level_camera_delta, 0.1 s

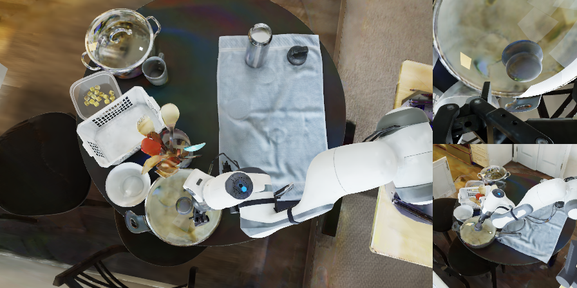R -87 1212 47, -42 90 -9, 20 -1 -98, 89. Camera 1383, 0 98 20, 100 0 0

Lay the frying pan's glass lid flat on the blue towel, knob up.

R499502500500501500501
